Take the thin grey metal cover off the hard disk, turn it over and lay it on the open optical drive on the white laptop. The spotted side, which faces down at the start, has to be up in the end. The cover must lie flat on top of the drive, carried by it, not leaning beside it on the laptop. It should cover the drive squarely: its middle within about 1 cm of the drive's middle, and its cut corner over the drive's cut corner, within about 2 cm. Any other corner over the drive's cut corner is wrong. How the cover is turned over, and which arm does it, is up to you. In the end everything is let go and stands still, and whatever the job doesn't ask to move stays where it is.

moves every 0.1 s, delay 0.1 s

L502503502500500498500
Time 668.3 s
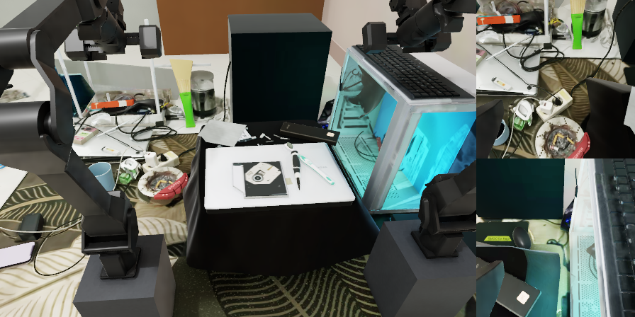C537 R587559440492564576600501509087 L433558426493563577600501508086

L506510506498499494500
L513520511496499488500
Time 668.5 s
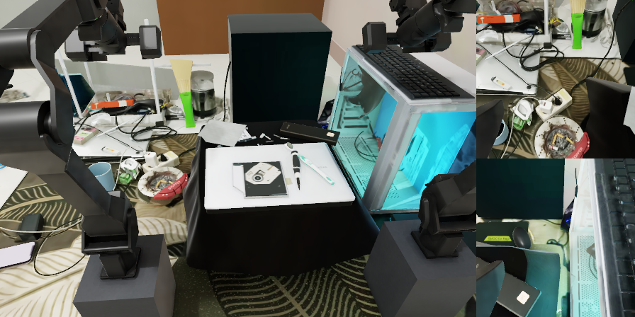C537 R587559440492564576600501509086 L434559426493563577600499509086

L519531515495498482500
L525540517493497478500
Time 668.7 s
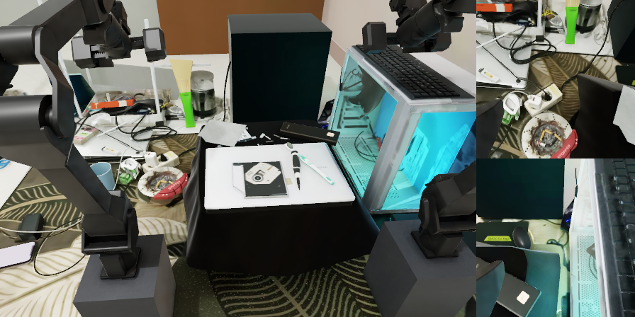C537 R587559440492564576600501509086 L436563429498566575599490511086

L529546516490495475500
L532549513488494473500
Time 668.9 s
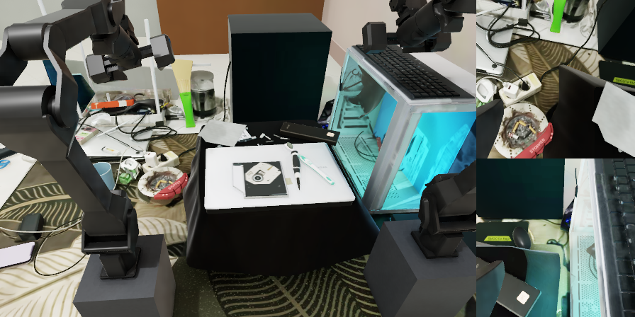C537 R587559440492564576600501509086 L443574433509571570594471516086

L533551510486493472500
L533552505484492472500
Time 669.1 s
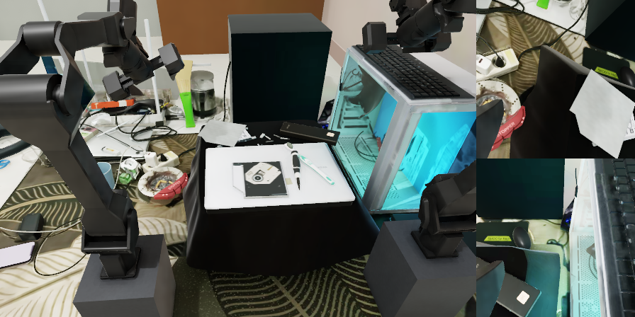C537 R587559440492564576600501509086 L448582434517573566589459522086

L533551500483492474500
L531547496483492477500
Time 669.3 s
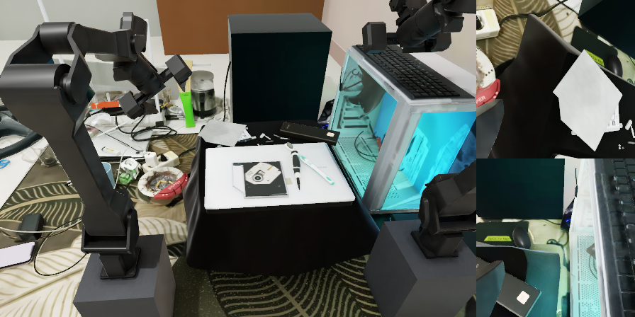C537 R587559440492564576600501509086 L455593435527576559578446533086

L527541494484492480500
L522533493486493483500
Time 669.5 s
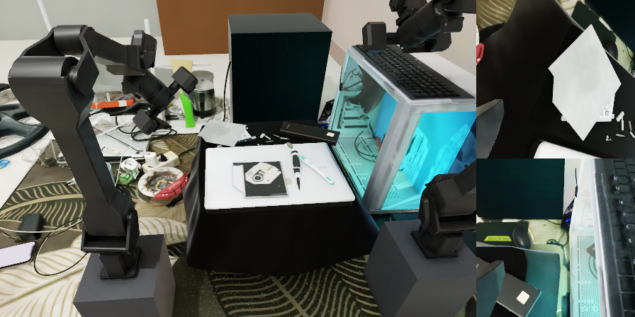C537 R587559440492564576600501509086 L462604434538578550564439547086

L516524493489495488500
L510513495493497493500
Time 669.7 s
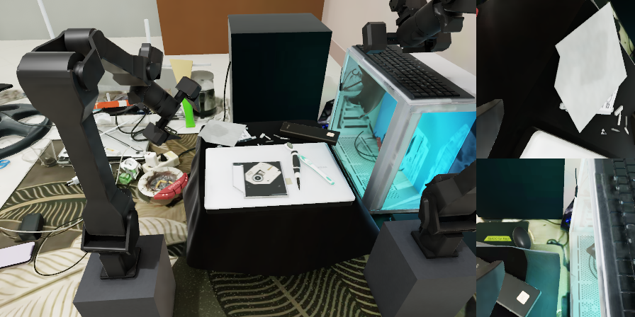C537 R587559440492564576600501509086 L466609432543578546556437554086

L504505498498499497500
hold
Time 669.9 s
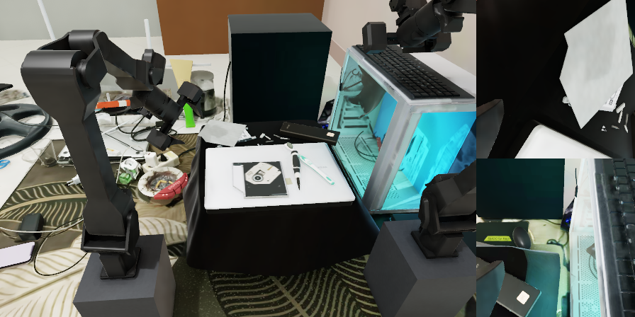C537 R587559440492564576600501509086 L467610432544578544554437556086

hold
hold
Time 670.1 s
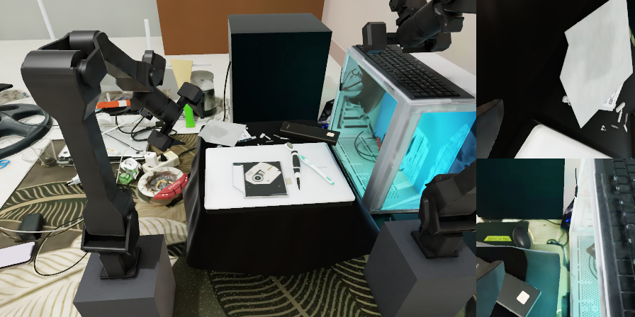C537 R587559440492564576600501509086 L467610432544578545554437556086

hold
hold
R494500499498501504500 L503504503500500500460
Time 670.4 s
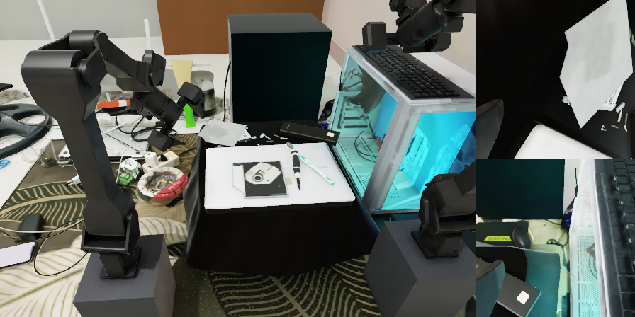C537 R587559440492564576600501509086 L467610432544578545554437556086

R488500497497501508500 L505508505500500500460
R490499498498501506500 L505506504500500500460
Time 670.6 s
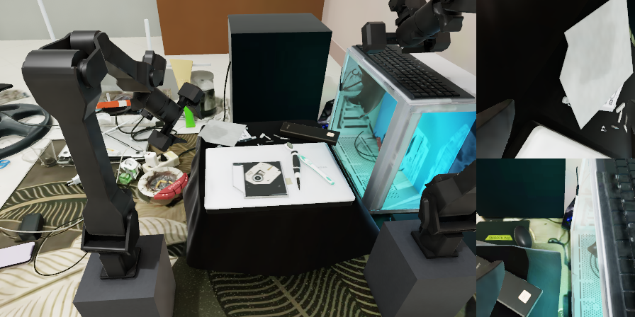C537 R584559439490565575599506508086 L468612433545578545554437556050

R490499497498501506500 L504507503501500500472
R488498496497501508500 L505510504501500500494
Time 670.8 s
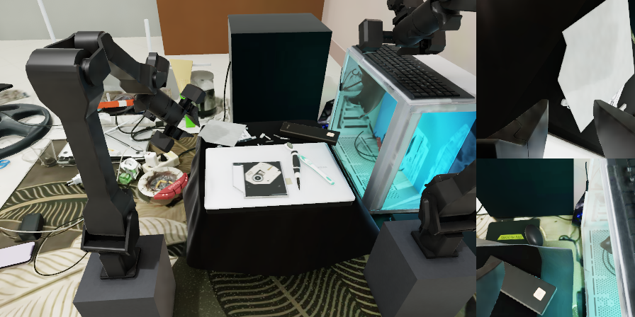C537 R583559439488566574599509508086 L468613433545577545554437555024

R491498497497501507500 L504508503
R490499497497501507500 L504507503
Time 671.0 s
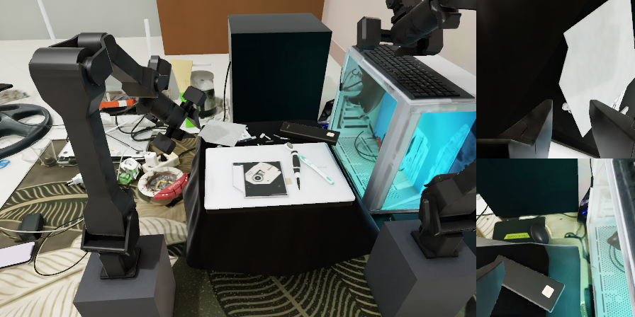C537 R581559438485567573599516506086 L470615434545577545554436555023

R488499497496501507500 L505509504500501499500
R491499497497501506500 L503508503
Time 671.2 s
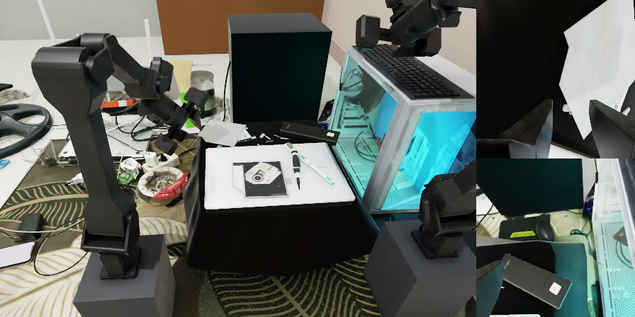C537 R579559438483568571598520505086 L470616435545577545554436555023

R490498497497502506500 L504508503
R488499496496502507500 L505510504
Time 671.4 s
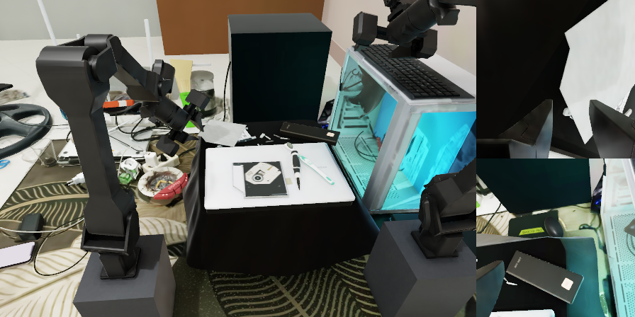C537 R577558437481569570597523504086 L471617435546577545554436554023

R491499496497501506500 L504507503
R491499496497501506500 L503506503
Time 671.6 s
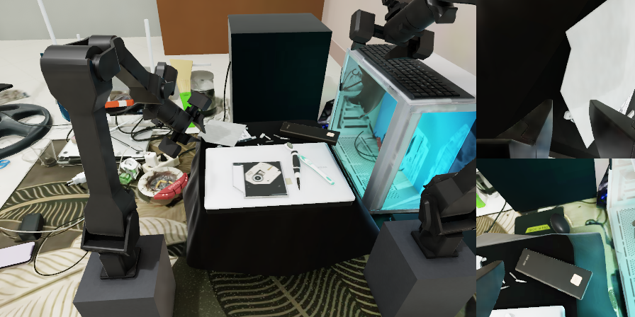C537 R575558436478570568596529501086 L472619436546577545554436554023

R488499495496502507500 L505508504
R491499496497502505500 L503506504
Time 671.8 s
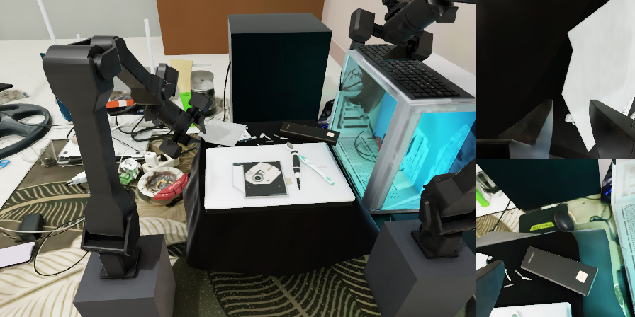C537 R573558435476570567595532500086 L473621437546577545554436554023

R492499496496502506500 L503505504
R489498495495502507500 L504506505
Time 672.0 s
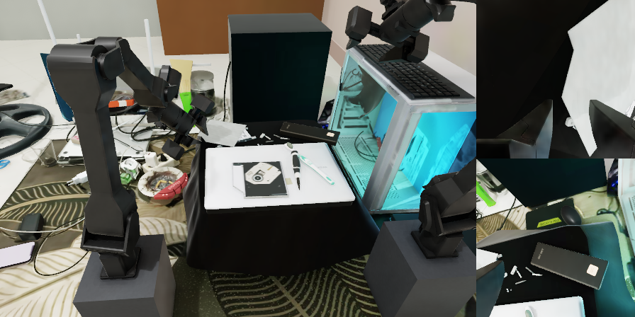C537 R572558435475571566594535498086 L473622437546577545554436554023

R491498496496501506500 L503505504
R491498495496502506500 L503503503
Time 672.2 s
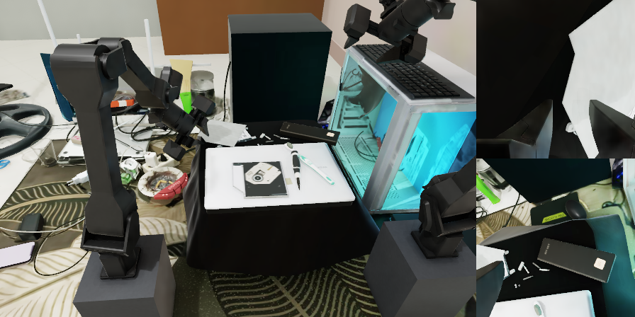C537 R569558434472572563591540495086 L474623438546577545554436554023

R489499494495502506500 L503504503
R491499495497501505500 L502503502
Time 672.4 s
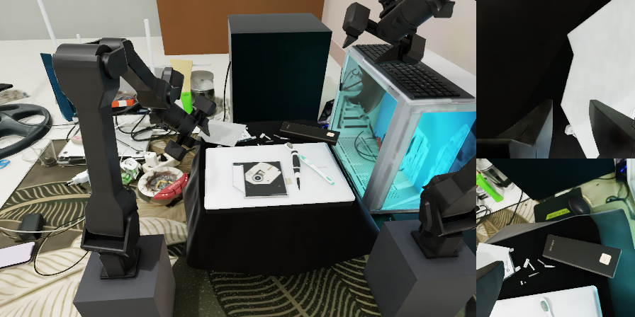C537 R567558433470573561590543492086 L475623439546577545554436555023

R491499495496502505500 L502503502
R489499494494503506500 L502503503
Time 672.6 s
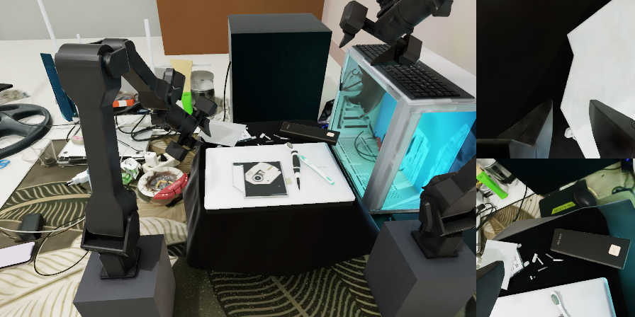C537 R566558432469573560589545491086 L475624439546577545554436554023

R491498495496502505500 L501503502
R492499495496502505500 L502501502
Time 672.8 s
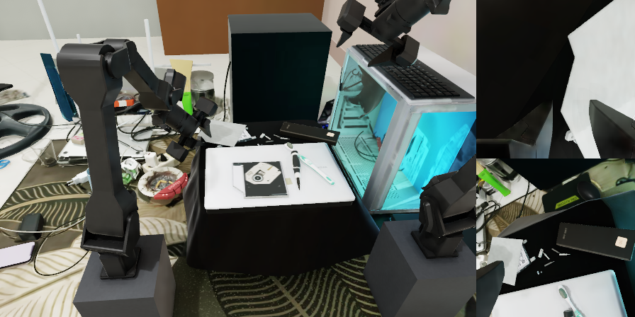C537 R564558431467575558586549486086 L476625439546577545554436554023

R490499493494502506500 L502500503
R492498495496502505500 L502500502
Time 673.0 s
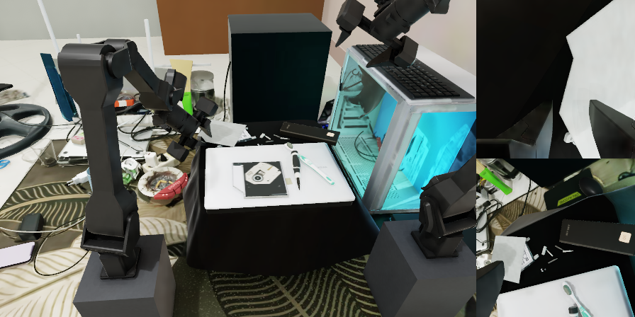C537 R563558430466575556585550485086 L476624440546577545554436554023

R492498494495502505500 L500500500501500500477
R490499493494502506500 L500500500501500500477
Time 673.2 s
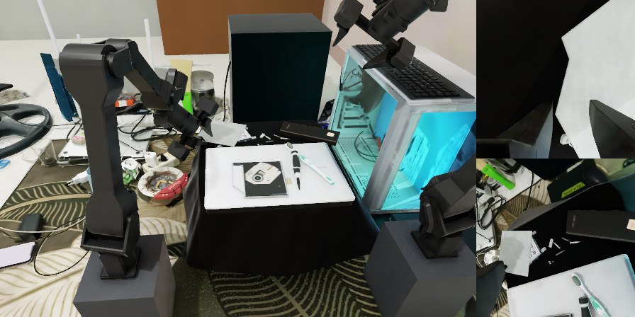C537 R561557429464576554583553482086 L476624440546577545554436554009

R492498494496502505500 L500500500500500500491
R492498494496502505500 L500500500500500500493
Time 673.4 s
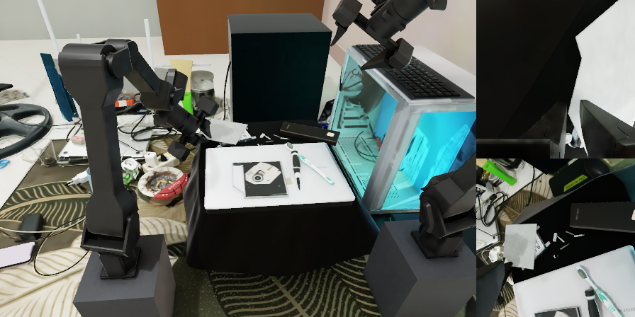C537 R559557427461576551580556477086 L476624440546576546554435554007

R490499492494503505500 L500499500500500500493
R492498494495502504500 L500500500500500500493
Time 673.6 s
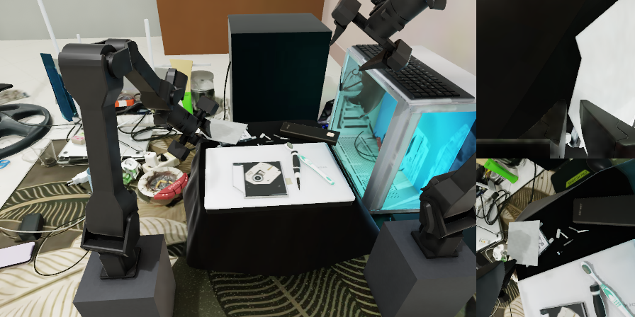C537 R557557426460577550578557474086 L476624440546576546554435554007

R492498493495502504500 L500499500
R491498492494503505500
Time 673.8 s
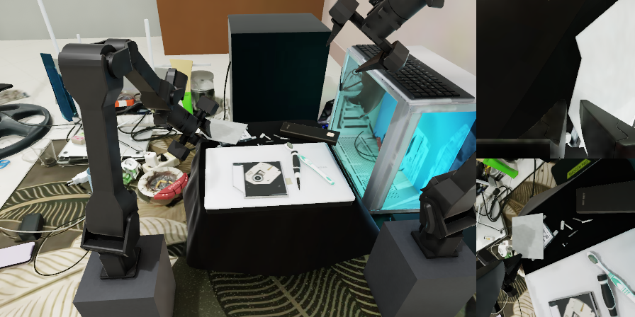C537 R556557425459577548576558472086 L476624440546576546554435554007

R492499494495502504500 L500499500
R493499494494503504500 L500493500
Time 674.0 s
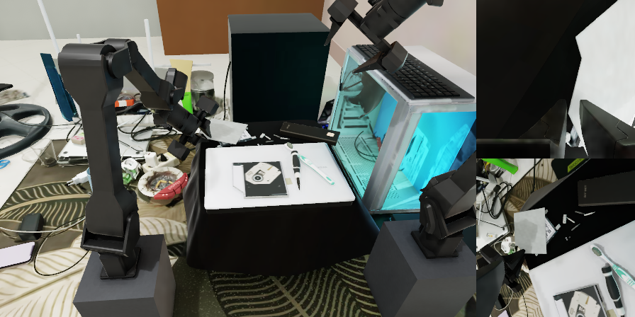C537 R554557423457578545573560467086 L476624440546576546554435554007

R491498491493503505500 L501488501
R493498493495502504500 L501490501
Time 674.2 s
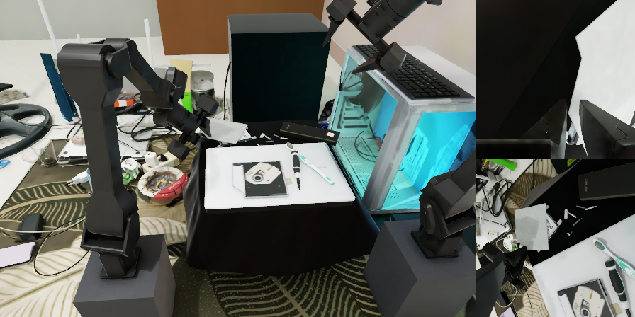C537 R553557423456579543572560465086 L476622440546576545554435554007

R493498493495502504500 L501490502
R491498491493503504500 L501488502
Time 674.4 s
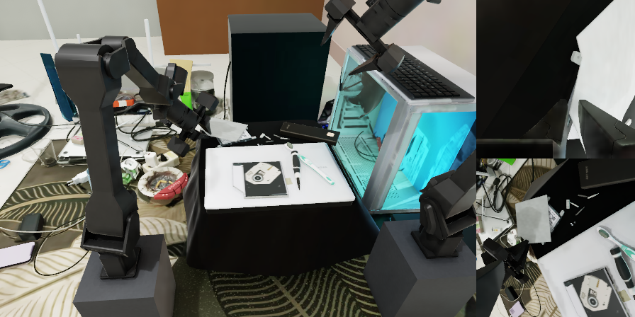C537 R552557421454579541569560461086 L476621441546576545554435554006

R493498493495502503500 L501491501
R493498493495503503500 L502491501
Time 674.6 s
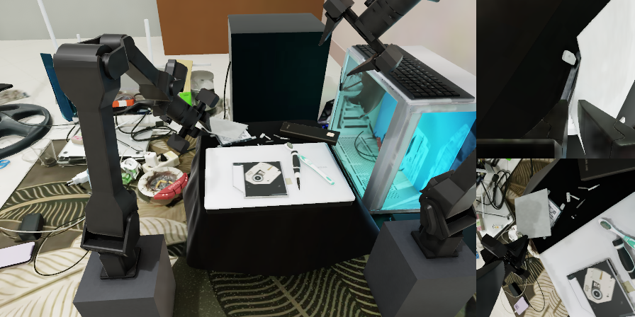C537 R550556419453580538566560455086 L477618441546576546554435554005

R491498491493503504500 L502488502
R493498492494503504500 L502489502
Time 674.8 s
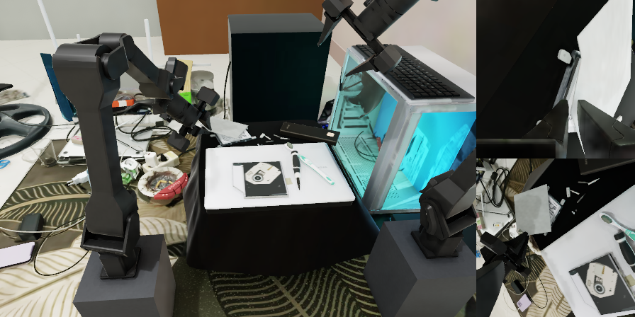C537 R548556418452580535564560452086 L477616441546576545554436554005

R494499492494503504500 L502490502
R492498490493503504500 L502487503
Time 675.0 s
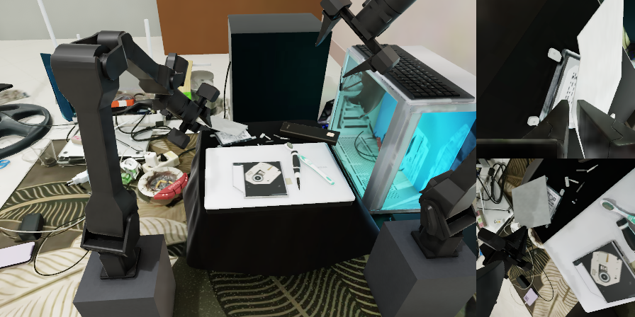C537 R548556417451580534562559449086 L477615441546576545554436554004

R493498492494502503500 L502489502
R493498492494503503500 L502489503
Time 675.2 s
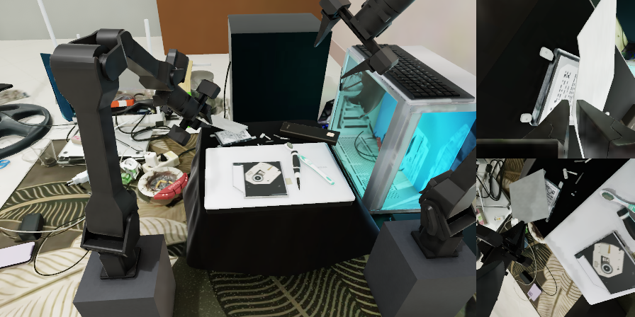C537 R546556415449581531560558445086 L478612442546576545554436554004

R493497490492504503500 L504488504
R493498491493503503500 L503489504
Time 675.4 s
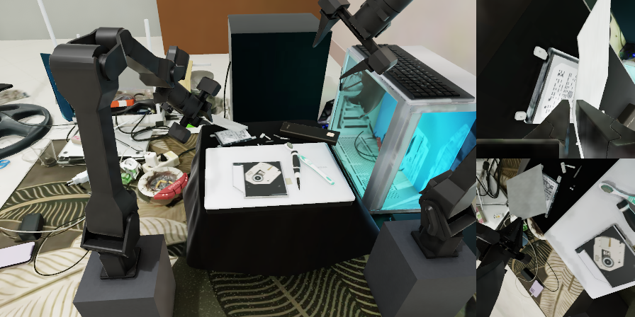C537 R545556413449581529558557442086 L478610443546576545554436554003

R494498490493503503500 L503489503
R493498489492504503500 L504488504
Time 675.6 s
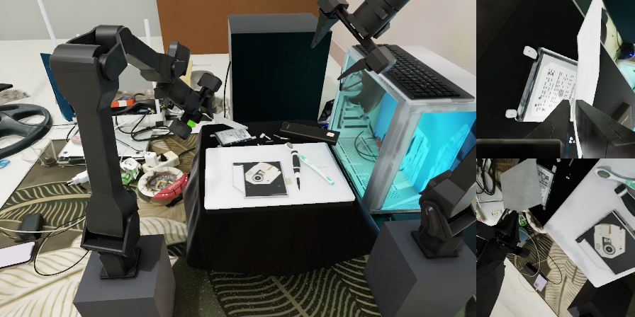C537 R544556411448581525555555437086 L479608443546576545554436554003

R493498491493503502500 L504489504
R493498491493503502500 L504491504
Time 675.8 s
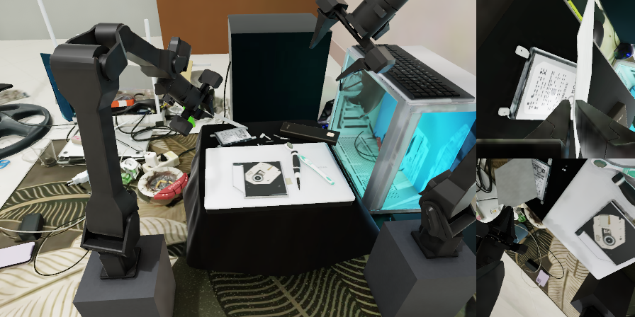C537 R542555409447582522552552433086 L480606444546576545554435554003

R493498489492503502500 L505491504
R495498492494503502500 L503493503
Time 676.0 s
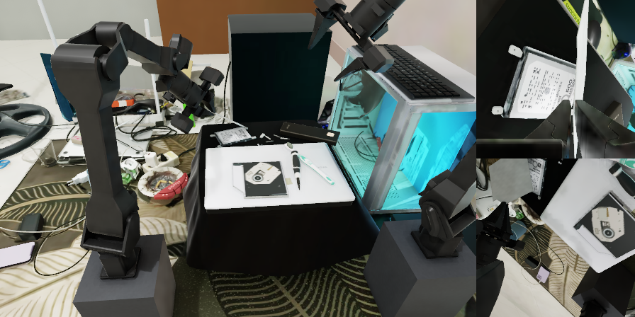C537 R541555407446582520551550430086 L480604445546576545554436554002

R495497491494503502500 L503493504
R495497490493503502500 L504492505
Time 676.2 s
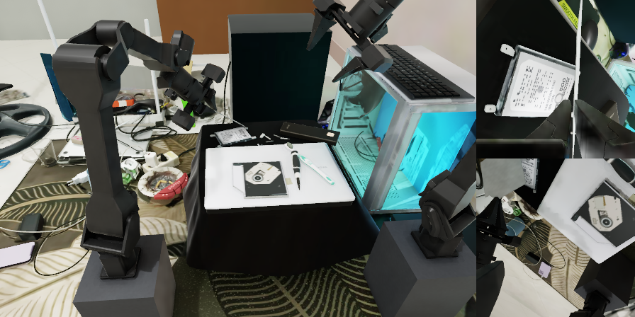C537 R540555405446582517548547426086 L481603446546576545554436554002

R495498491494503502500 L503493504
R496498492494503501500 L503493503
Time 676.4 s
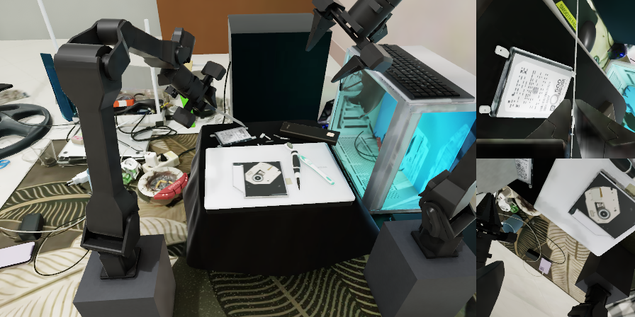C537 R539555403445582514546544423086 L482602446546576545554435554002

R495498491494503501500 L503493503
R495498491494503501500 L504492504
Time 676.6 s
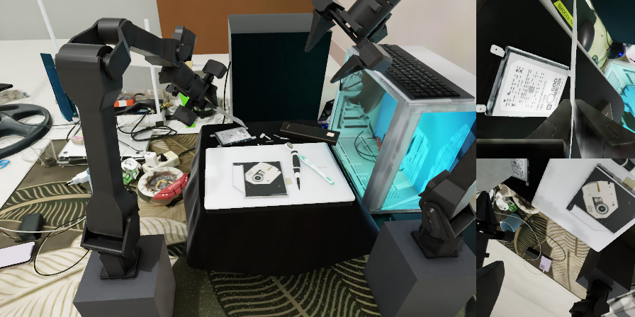C537 R538555402445583512544541420086 L482600447546576545554436554002

R497498495496502501500 L502496502
R498498495496502501500 L502496502
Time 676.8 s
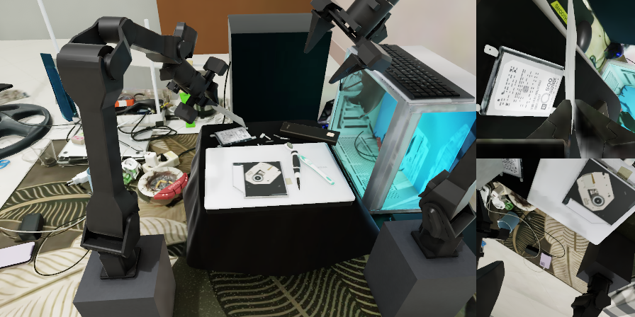C537 R537554400445583510542538418086 L483599448546576545554436554001

R497498494496502501500 L502496502
R497498493496502500500 L502494503
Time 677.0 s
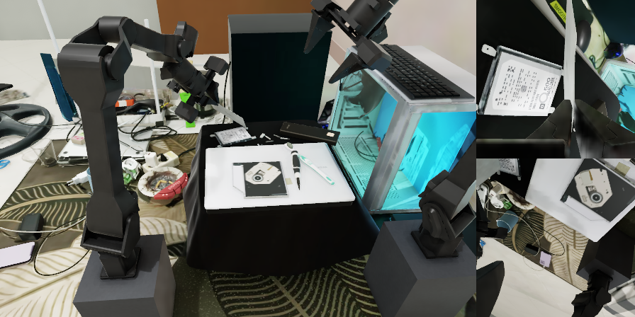C537 R537554399444583509541537417086 L483599448546576545554436554001

R497498494496502500500 L502495502
R498498495497502501500 L501496502
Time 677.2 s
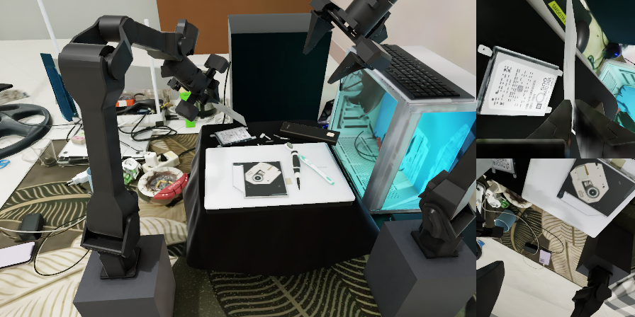C537 R536554398445583507540533415086 L484597449546576545554436554001

R499499497 L501496502
L502496502
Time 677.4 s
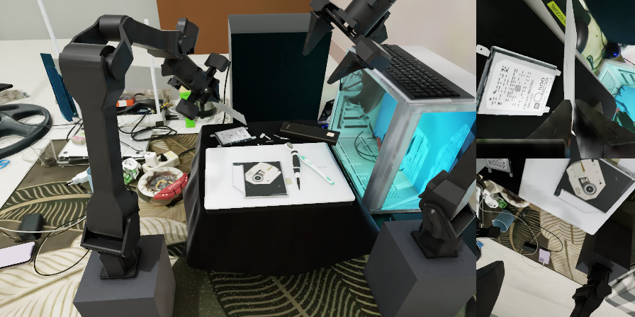C537 R536554397444583506539532414086 L484597449546576545554436554001

L502496502
L502496502
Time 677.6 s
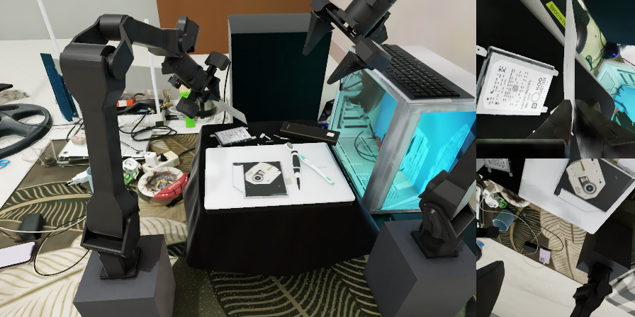C537 R536554397444583506539532414086 L484596449546576545554436554001

L502495502
L501496501
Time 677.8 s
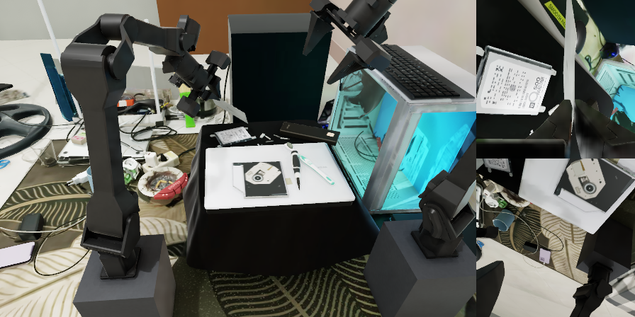C537 R536554397444583506539532414086 L485595450546576545554436554001

L501496501
L502497502
